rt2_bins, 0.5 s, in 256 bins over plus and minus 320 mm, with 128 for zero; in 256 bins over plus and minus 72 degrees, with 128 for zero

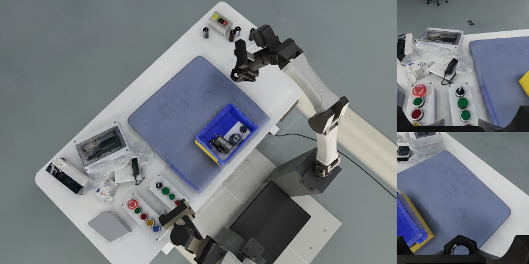R 489 -248 227, 49 53 -70, 75 -67 2, 45. L 331 272 194, 85 -15 -50, -18 -98 0, 51. Camera 268 211 1292, 16 -17 -97, -73 -68 0

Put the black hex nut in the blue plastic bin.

0 102 169 123 128 127 156 255 128 128 128 128 128 128 82
